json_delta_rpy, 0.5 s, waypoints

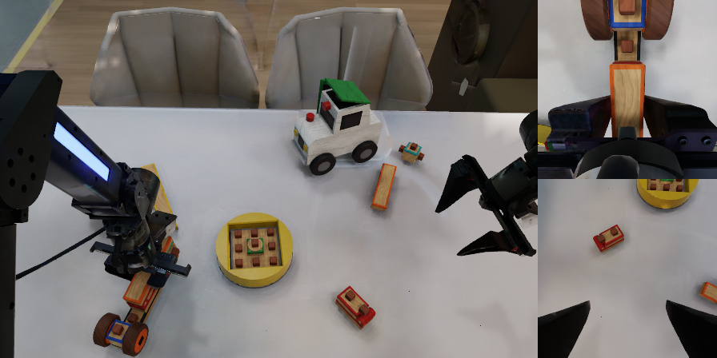R 313 -294 175, -1 50 -87, 100 3 0, 77. L 347 205 34, -4 3 -100, 40 92 1, 31. Camera 5 27 702, 64 -7 -76, -11 -99 0

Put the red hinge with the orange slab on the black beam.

{"right": {"position": {"x": 0.1, "y": 0.2, "z": 0.2}, "rotation": {"roll": 0.0, "pitch": 0.0, "yaw": -0.1}, "grip": 0.93}, "left": {"position": {"x": 6.1, "y": -54.6, "z": 60.0}, "rotation": {"roll": -0.1, "pitch": -0.3, "yaw": 6.7}, "grip": 0.00}}
